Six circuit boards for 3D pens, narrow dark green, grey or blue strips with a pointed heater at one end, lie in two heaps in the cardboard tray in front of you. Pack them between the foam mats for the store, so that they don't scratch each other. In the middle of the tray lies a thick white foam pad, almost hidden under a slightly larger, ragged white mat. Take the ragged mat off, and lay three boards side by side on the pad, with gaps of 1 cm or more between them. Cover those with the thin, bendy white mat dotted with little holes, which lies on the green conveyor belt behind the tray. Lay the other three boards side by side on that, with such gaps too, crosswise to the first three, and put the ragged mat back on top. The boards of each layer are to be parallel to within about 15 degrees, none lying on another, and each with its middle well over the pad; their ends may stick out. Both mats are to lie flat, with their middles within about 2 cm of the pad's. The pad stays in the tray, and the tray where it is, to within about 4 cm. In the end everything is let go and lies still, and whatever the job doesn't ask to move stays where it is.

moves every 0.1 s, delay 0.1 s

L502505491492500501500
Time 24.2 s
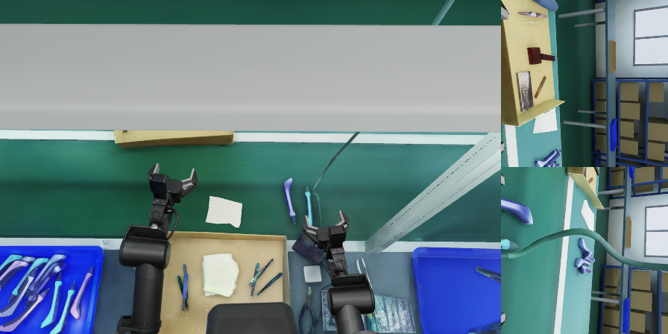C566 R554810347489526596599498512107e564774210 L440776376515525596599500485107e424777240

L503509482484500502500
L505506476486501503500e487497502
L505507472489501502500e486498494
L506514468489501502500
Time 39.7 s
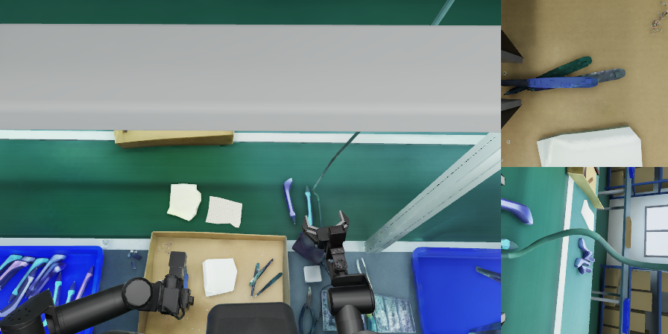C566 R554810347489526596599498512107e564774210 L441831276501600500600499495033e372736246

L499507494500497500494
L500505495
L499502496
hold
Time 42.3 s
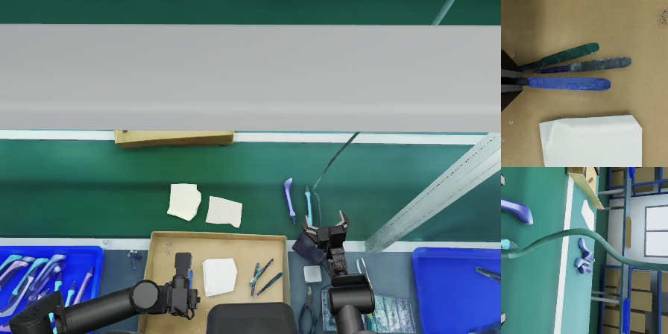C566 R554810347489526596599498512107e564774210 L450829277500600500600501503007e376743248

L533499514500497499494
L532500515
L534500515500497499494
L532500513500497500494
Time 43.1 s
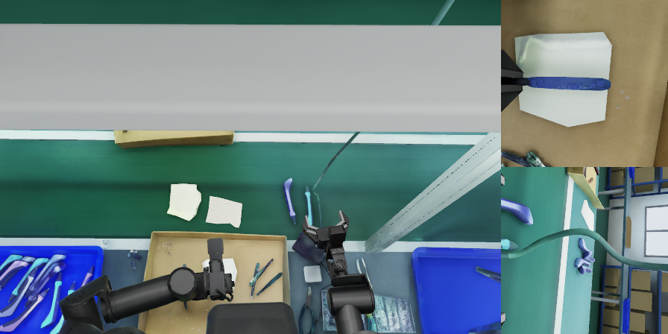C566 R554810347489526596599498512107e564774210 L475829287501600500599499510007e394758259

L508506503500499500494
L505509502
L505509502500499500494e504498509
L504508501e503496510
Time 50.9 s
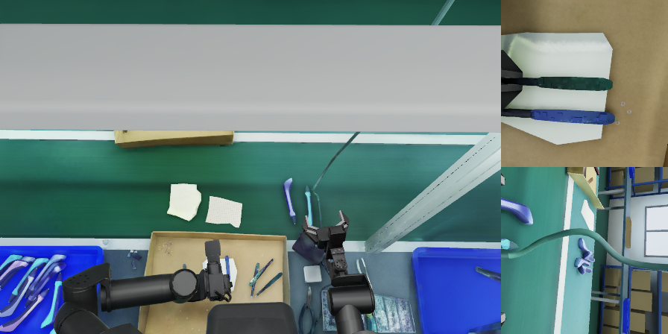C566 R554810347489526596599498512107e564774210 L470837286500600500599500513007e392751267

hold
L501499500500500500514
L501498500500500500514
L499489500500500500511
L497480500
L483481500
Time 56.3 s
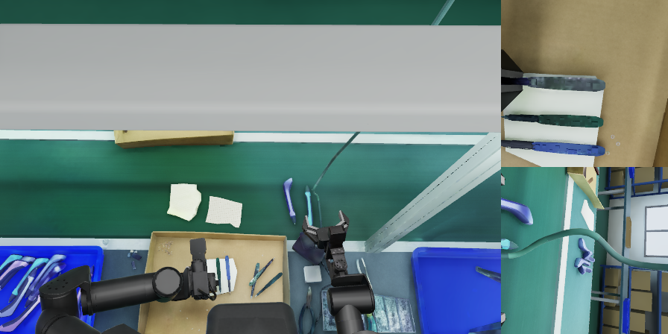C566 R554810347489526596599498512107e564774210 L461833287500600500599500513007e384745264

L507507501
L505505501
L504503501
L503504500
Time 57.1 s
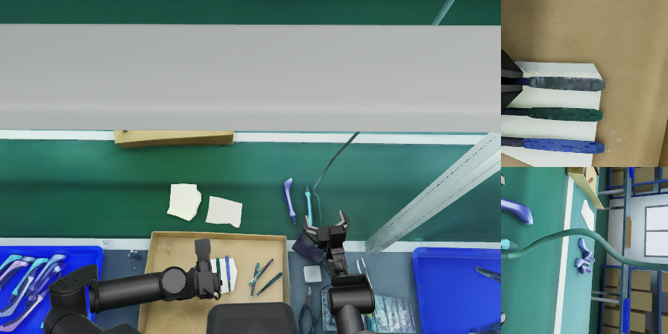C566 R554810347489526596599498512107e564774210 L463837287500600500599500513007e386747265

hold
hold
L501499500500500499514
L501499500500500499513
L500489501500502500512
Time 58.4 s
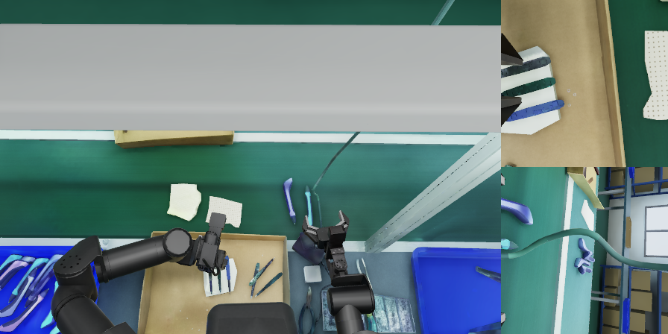C566 R554810347489526596599498512107e564774210 L467825307501600499597499476036e394740280

L505499534501512501505
L505499534501512501508
L505499536501514500507
L503498530501511500505
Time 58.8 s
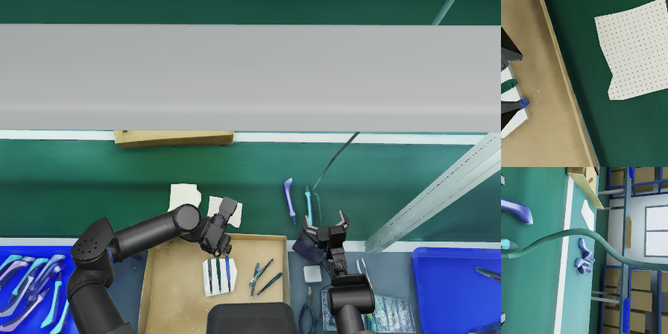C566 R554810347489526596599498512107e564774210 L470825321501600499590499457046e405736290

L504498530501512501508
L505500533500516501507
L504498526500511500505
L503498526501511500508
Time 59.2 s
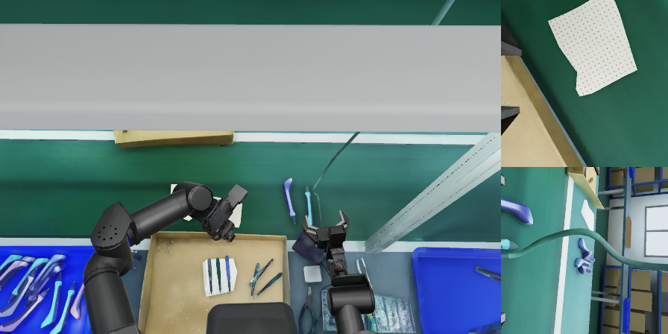C566 R554810347489526596599498512107e564774210 L472825333501600499579499439055e418731298

L504500530500516501507
L507498534501518501511
L505500533501519501508
L503506527501519501512
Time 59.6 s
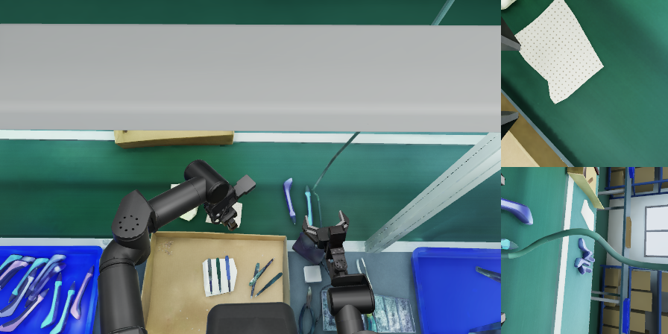C566 R554810347489526596599498512107e564774210 L475826345501600499560498420067e430727302

L502510524501519501508
L499515517500519501512
L498516513501519502508
L498510507501511501505
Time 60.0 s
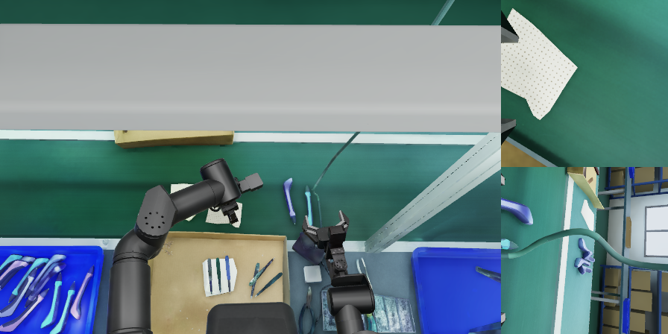C566 R554810347489526596599498512107e564774210 L476831352500600499537499407079e437725303

L499510504500510501508
L499511505500514500507e501510497
L499510502500511501505e499510497
L500510498499510499508
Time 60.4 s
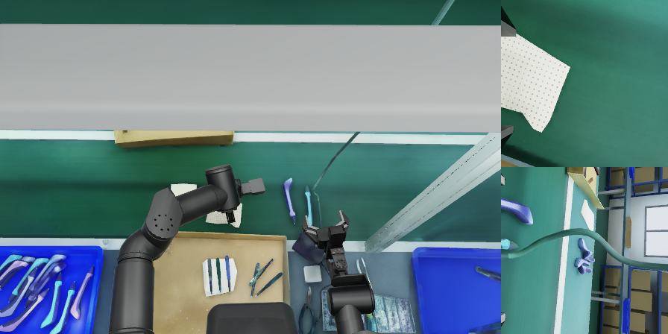C566 R554810347489526596599498512107e564774210 L475835353499600500523500403086e439727303

L501508501500512499507
L498508500500512501505
L498505500500507501500
L500505500500510500507
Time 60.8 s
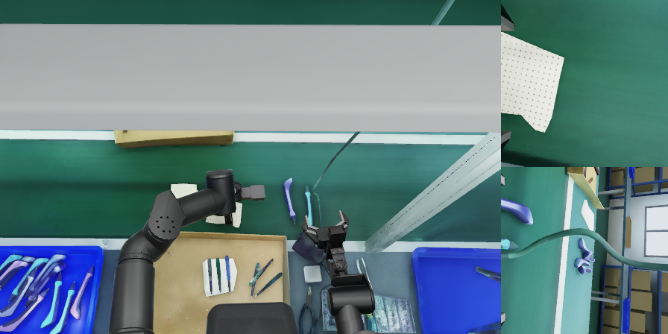C566 R554810347489526596599498512107e564774210 L476837353500600500505500400094e438729302

L500506501500516500507e495507497
L498505500500511500505e495508497
L500505498499510499508
L501503499499516500507
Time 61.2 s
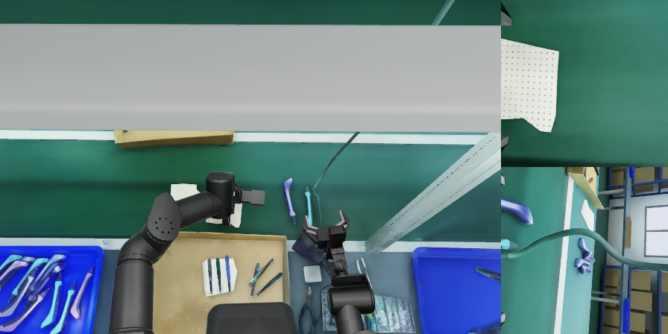C566 R554810347489526596599498512107e564774210 L476839354500600500488500401101e437730301

L498502500500510501505
L498500501
hold
hold
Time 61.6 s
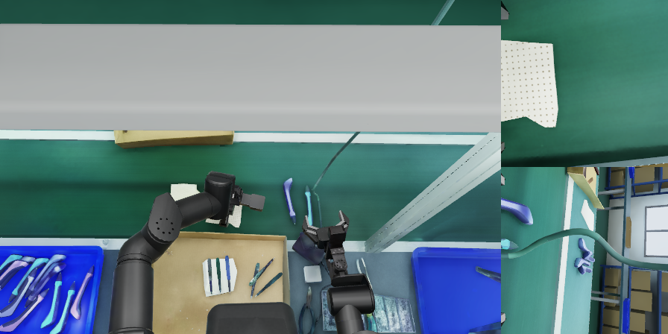C566 R554810347489526596599498512107e564774210 L476840354499600500479500402107e438731301

hold
L500506500
L500512501
L499518499
L499520498
L499516498
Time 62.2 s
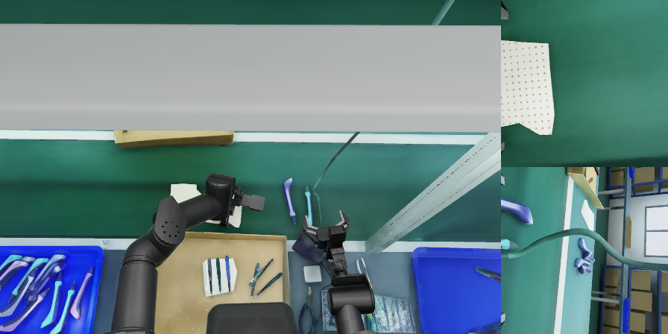C566 R554810347489526596599498512107e564774210 L476845355500600501479500402107e440735299

L499511498e504515493
L499505499499500500486e500510495
L501503497499498498486
L499501500500499499489
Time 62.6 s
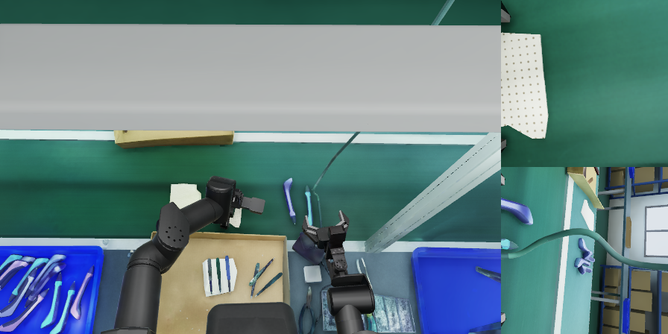C566 R554810347489526596599498512107e564774210 L476848354500600500479500402095e442739298

hold
hold
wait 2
L500500499500500500491
L500500499500500500491
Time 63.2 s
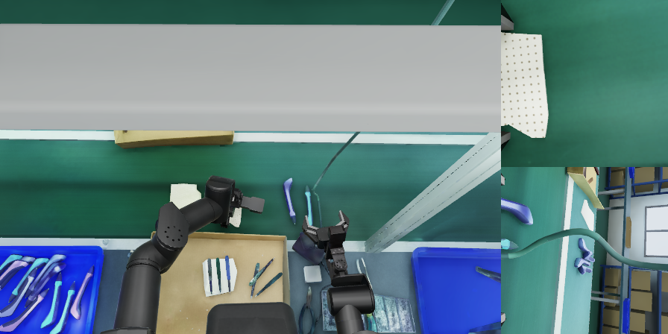C566 R554810347489526596599498512107e564774210 L476848354500600500479500402093e441738298

L499499499500500500486
L499499499500500500487
L499492499499500500488
L499484500499500500488
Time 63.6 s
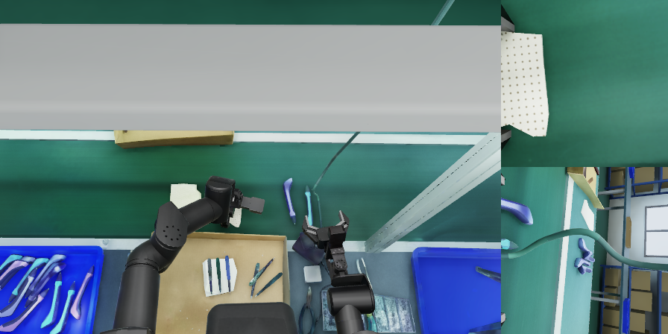C566 R554810347489526596599498512107e564774210 L476847353500600499479499402092e439737298

L499477502
L500475501e481488504
L501474501e481490503
L503474500
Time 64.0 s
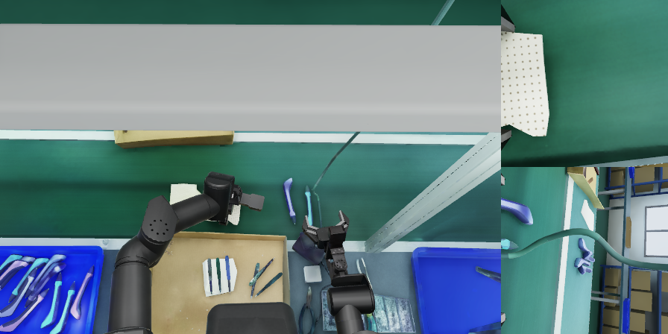C566 R554810347489526596599498512107e564774210 L475837354499600499479499402092e433732301

L502473500501499500490
L501473499501497500490
L501476493500490499490
L499478489500484499490
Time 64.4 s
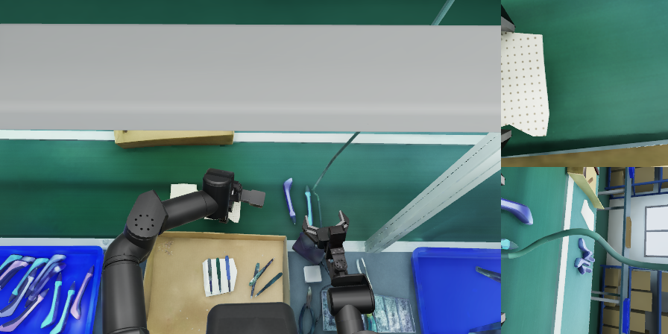C566 R554810347489526596599498512107e564774210 L475827352499600500487500401092e428727302

L500484482500482499490
L501488479500482499490
L501495475499482499490e488517492
L500498474499482499490e489523489
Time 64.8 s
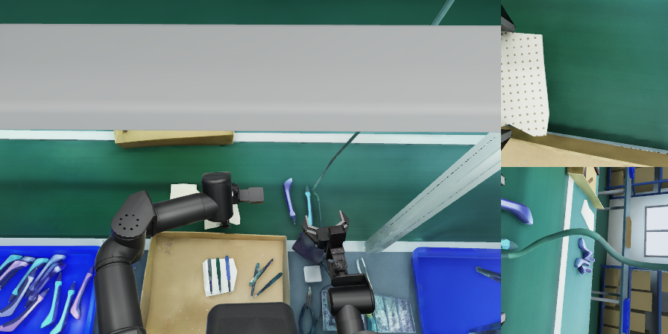C566 R554810347489526596599498512107e564774210 L474822345498600501514501401092e423729300

L501500472499481498490
L501500474499481498490
L501500473499481498490
L500501473499481498490
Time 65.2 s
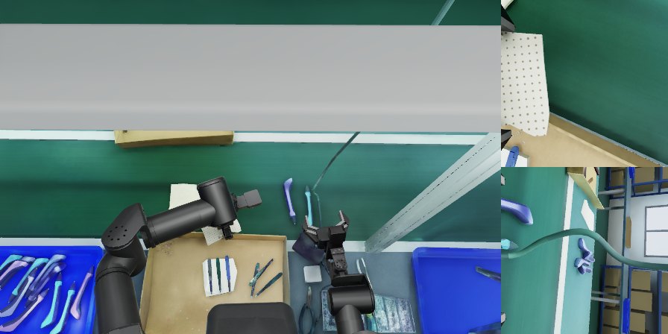C566 R554810347489526596599498512107e564774210 L473823332499600501543501410092e419738295

L499499476499481498490
L495499477499479499490
L495500473499478500490
L494500471498476500490
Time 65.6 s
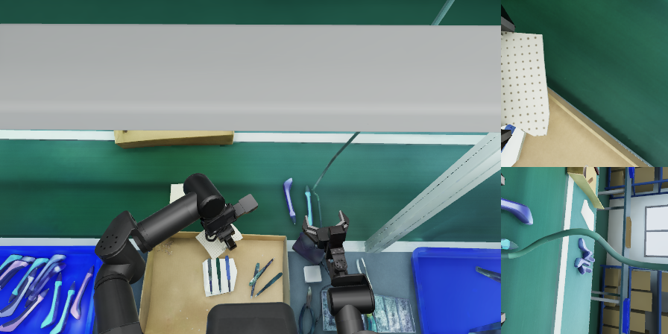C566 R554810347489526596599498512107e564774210 L473822324500600501563501422092e414743290

L494501468498475499490e470507482
L491502469498475500490e465501481
L490503471499481502490
L497501472500482500490
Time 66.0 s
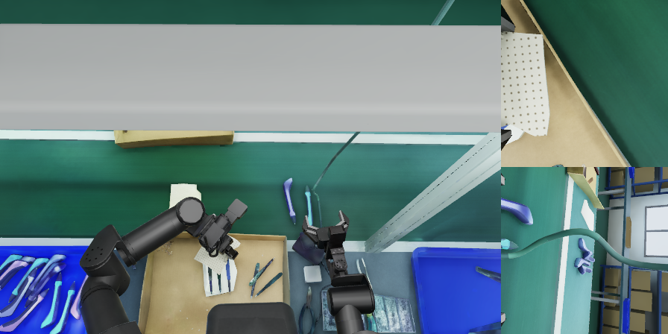C566 R554810347489526596599498512107e564774210 L470822314500600501586501448092e404747282

L497504472499482499490
L497506474499482499490e480503480
L498510478499481500490e483502483
L497513480499482500490
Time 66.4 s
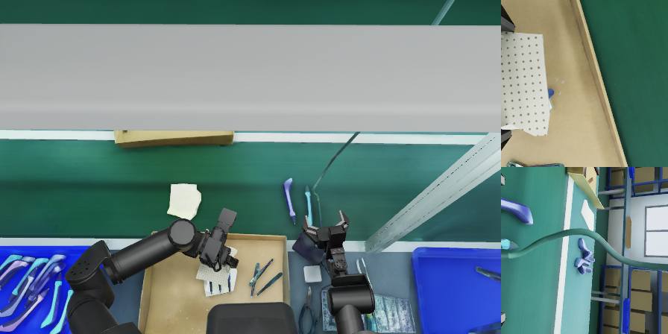C566 R554810347489526596599498512107e564774210 L469824306500600501596500471092e398750275

L498516484499482500490
L499517489499482500490
L500516494500482499490
L499515496500482500490e498504492
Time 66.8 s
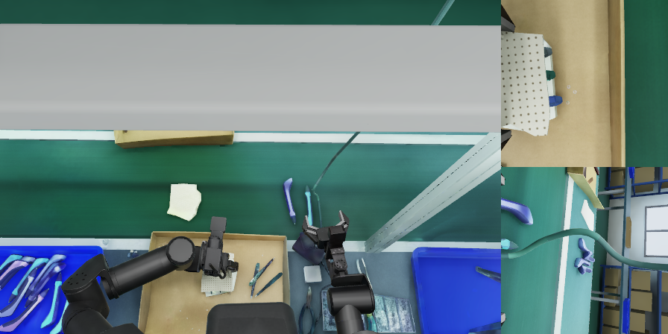C566 R554810347489526596599498512107e564774210 L469831302500600500600500498092e395753269

L500508497499489500490e498499499
L500507498499497500490
L500508501500498500490
L499507501
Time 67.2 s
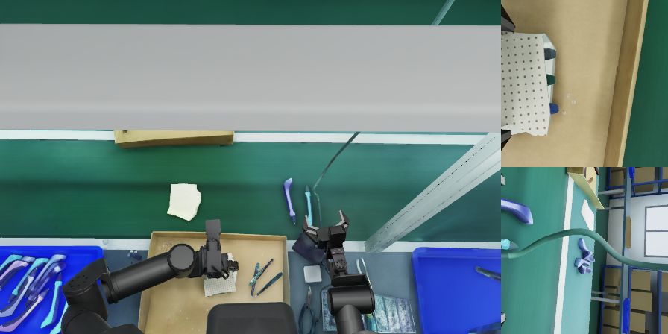C566 R554810347489526596599498512107e564774210 L469835302500600500600500508092e395754267

L501506499
L501507500
L501506499e499496505
L500506499e499495506
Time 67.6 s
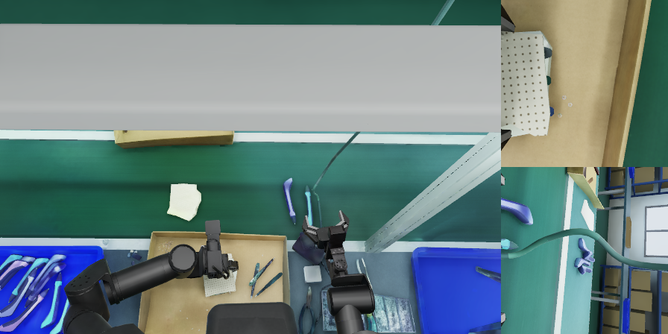C566 R554810347489526596599498512107e564774210 L469837301500600499600500509092e396754268

L499505501
L498504501
L499503502
L500502501
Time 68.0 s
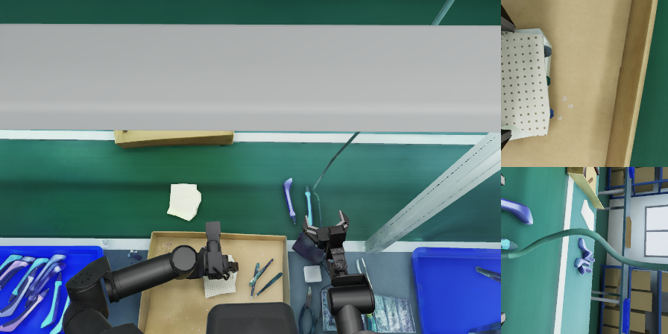C566 R554810347489526596599498512107e564774210 L469839301500600499600500509092e396753269

hold
hold
hold
L501500501501500499516
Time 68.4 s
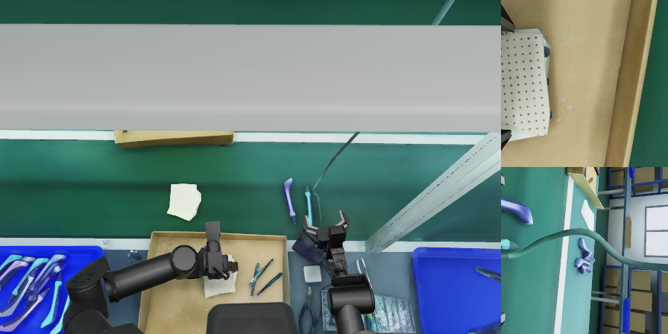C566 R554810347489526596599498512107e564774210 L469839301500600500600500509093e396753269

L501500501501500499516
L500500499500500500513
hold
hold
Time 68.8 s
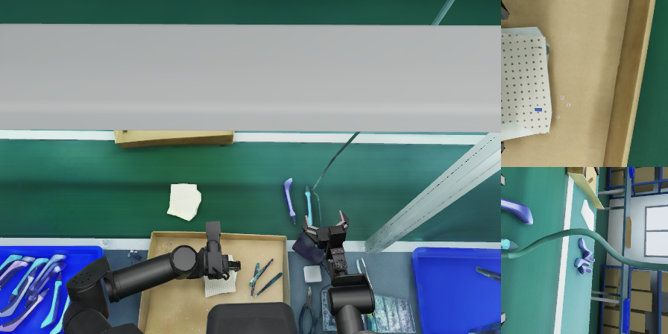C566 R554810347489526596599498512107e564774210 L469839302500600500600500509107e395753269

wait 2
L501491500500501500500
L502481500500503500500
L519474497500510500487
L535471494501516500487
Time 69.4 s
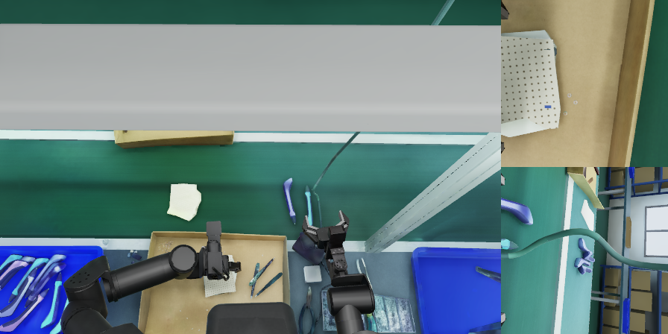C566 R554810347489526596599498512107e564774210 L471833300499600499600501502104e397753271

L543482491501516498479
L538494492500514499487e526500522
L531500492500512500492e525497522
L532499494501514500487
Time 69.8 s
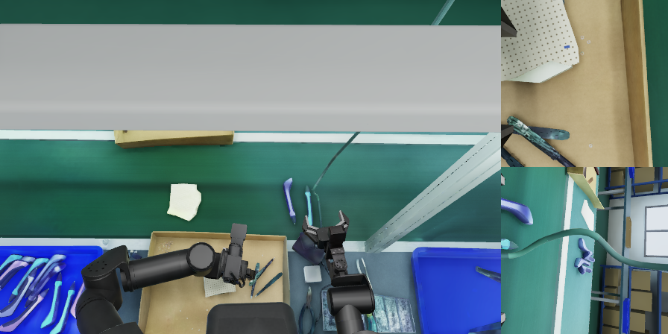C566 R554810347489526596599498512107e564774210 L487828296501600500598499482084e406753278

L533500492500516500489
L525499495500511500493
L522501496500511500487
L523503495500514501488e526490520
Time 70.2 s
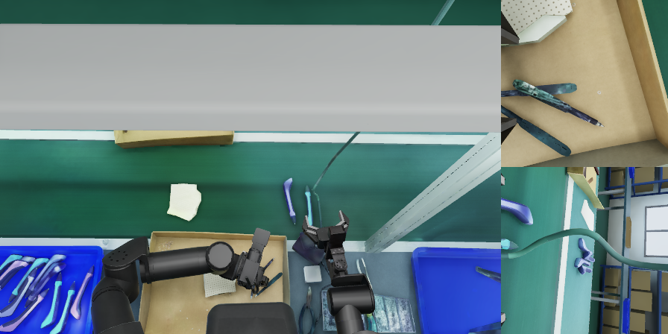C566 R554810347489526596599498512107e564774210 L499829291501600499592499461066e417752285

L520502496501511500492e522487519
L513503500502510501487
L512505499501511501488
L513503499500511500493
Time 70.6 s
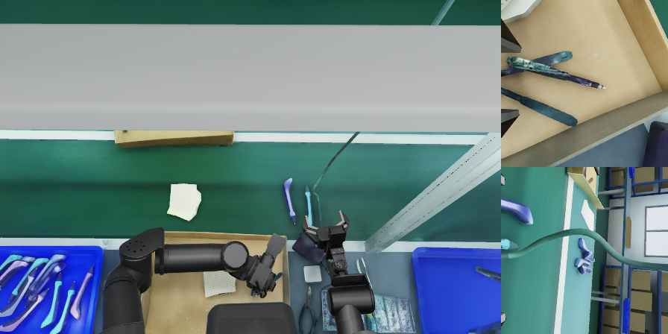C566 R554810347489526596599498512107e564774210 L505830290500600499584499446052e425750289

L508502500500507500500
L506502501501507500488
L506503500501509500488e513491509
L507503500500509500493e514491509
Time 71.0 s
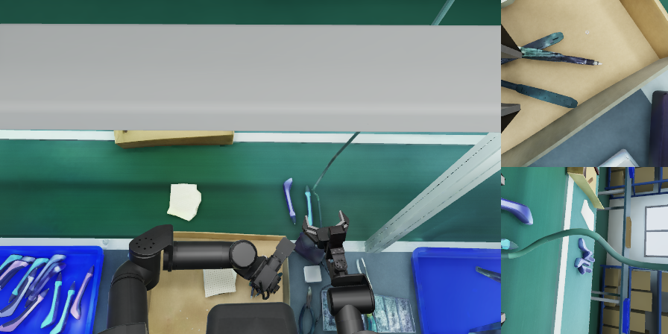C566 R554810347489526596599498512107e564774210 L508832289501600499579499438041e430748291

L505502501501509501500
L505502501501512501488
L506502500500517500488
L503501503501510500493
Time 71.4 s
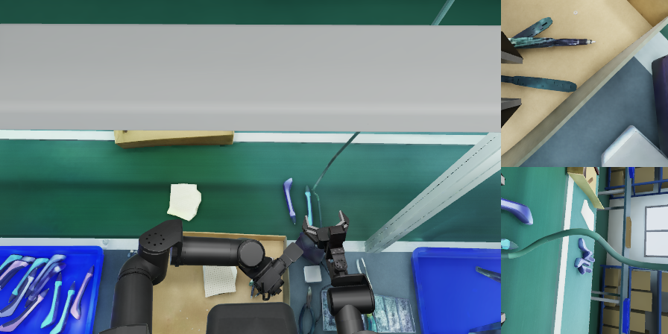C566 R554810347489526596599498512107e564774210 L510833288501600498566498425030e435746293

L500500503
hold
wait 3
L500504501
L500509501
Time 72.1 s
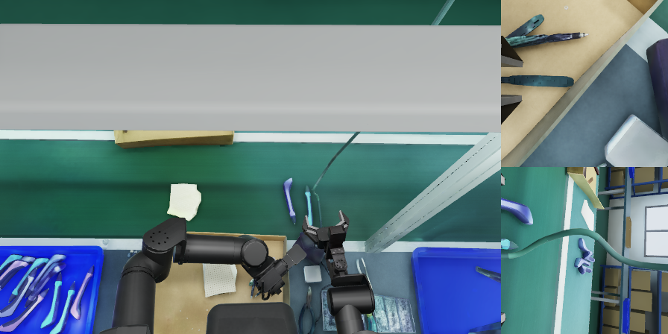C566 R554810347489526596599498512107e564774210 L510834289500600500564500423029e437745294

L500513500
L501515499
L501511499
L501507499e502509493
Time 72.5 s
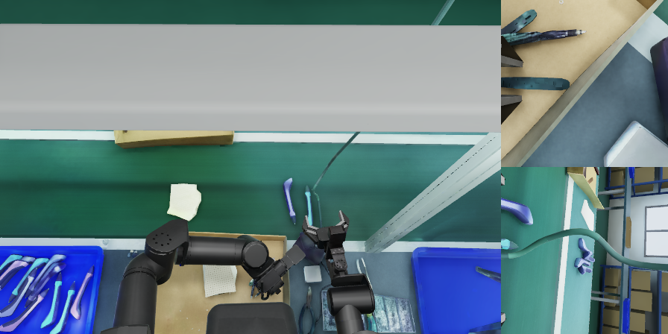C566 R554810347489526596599498512107e564774210 L510838289500600500564500423029e438747293

L501503499500499500471e501508494
L502501498499499500471
L500500501500500500484
L499500501500500500489
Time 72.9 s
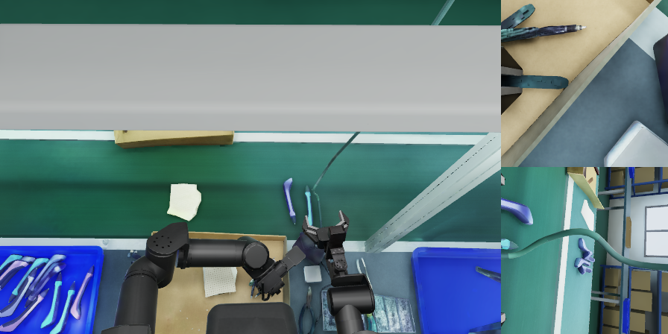C566 R554810347489526596599498512107e564774210 L510839288500600500565500424012e438748292

L500500500500500500489
L500500500500500500489
L499492501
L498483501
L485473506500507500490
L471469511500514500490
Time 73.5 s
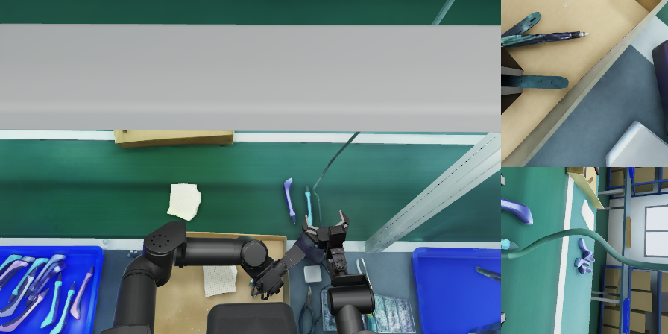C566 R554810347489526596599498512107e564774210 L505832289499600499559500419012e433745293

L466479516500512499490e472485506
L468492515501510499490e474493500
L467498511500509500490
L481498506500506500490
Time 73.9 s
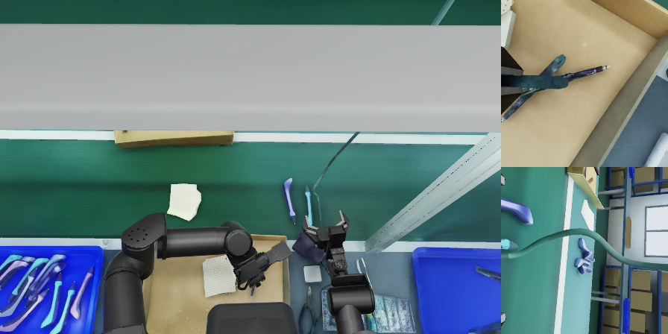C566 R554810347489526596599498512107e564774210 L493829294500600499547499412012e424741295

L481498509500506500490
L474498509499509499490
L466498514501509500490
L481498507501505500490
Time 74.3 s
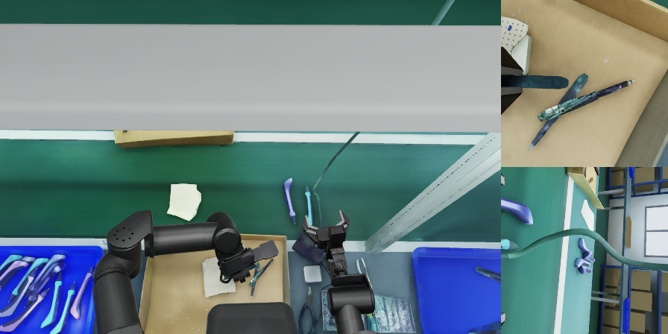C566 R554810347489526596599498512107e564774210 L482829299500600499536500407012e417738295

L483498506500506500490
L479499507500509500490
L477499509500508500490e485481503
L485499504500506500490e490482504
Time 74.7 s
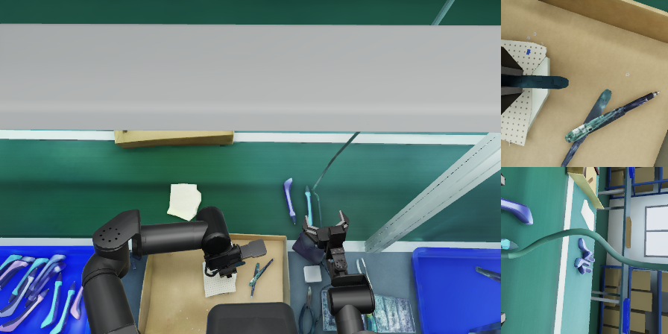C566 R554810347489526596599498512107e564774210 L474829301500600499527499404012e412734295

L487503505501506501490
L491507502500507500490
L493507501500506500490
L495506500500505500490
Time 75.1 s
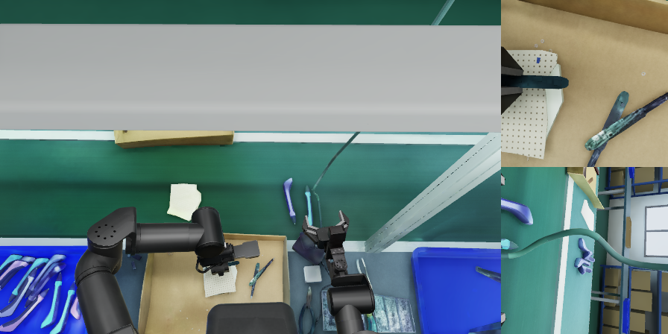C566 R554810347489526596599498512107e564774210 L470831303500600500518500402012e409730296

L495505501500505500490
L496503500500503500490e500492503
L498504500
L500505500500502500490
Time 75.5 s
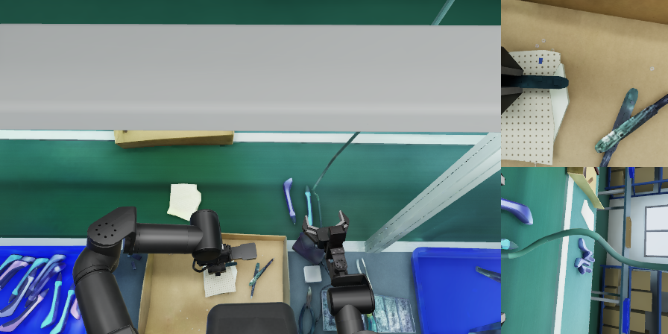C566 R554810347489526596599498512107e564774210 L468833304500600500514500401012e409728296

L500506500
L500503500
L501501499
hold
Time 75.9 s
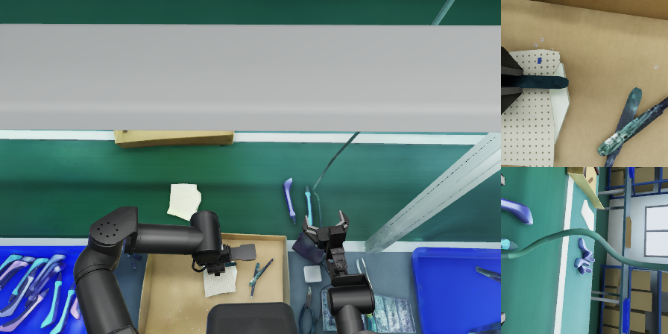C566 R554810347489526596599498512107e564774210 L468834303500600500513500401012e410728296

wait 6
L500500500500500500514
L500499500500500500510
L503490501500498500508
L507482501500497500500
